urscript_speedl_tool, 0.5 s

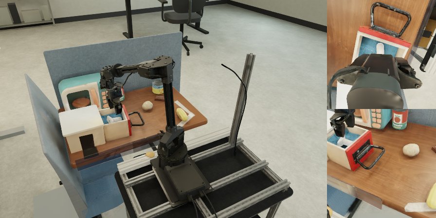R -194 539 768, 3 100 -1, 62 -2 -78, 47. Camera 652, 0 57 82, 100 0 0

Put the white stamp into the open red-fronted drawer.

speedl(in_tool([-0.001, -0.003, -0.044, 0.01, 0.01, 0.01]), a=5)
rq_move(0)
